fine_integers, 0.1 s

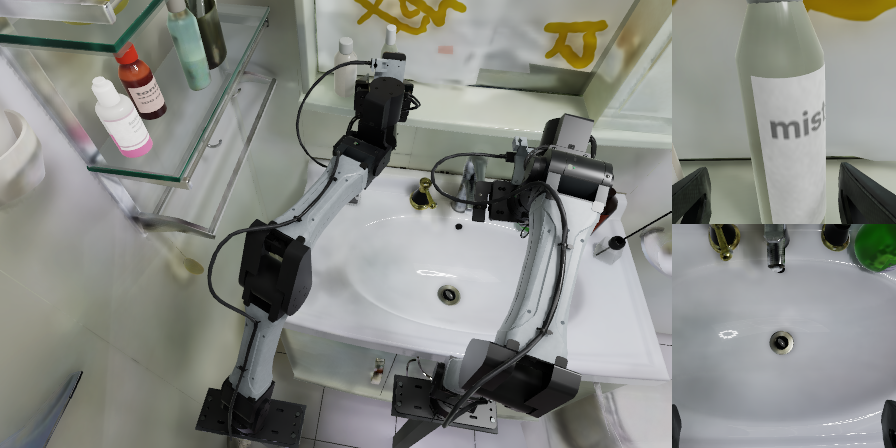R 256 -300 313, 46 -11 -88, -22 -98 1, 98. L 552 -112 386, 99 -17 -4, -17 -99 -2, 64. Camera -144 29 881, 57 -3 -82, -7 -100 -1
25605,-30048,31296,29723,-3257,7403,9820,55195,-11161,38642,21829,-2062,21044,6418

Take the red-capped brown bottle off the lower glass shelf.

25614,-30042,31313,29721,-3258,7416,9820,51999,-10935,39958,21743,-1862,21200,6476
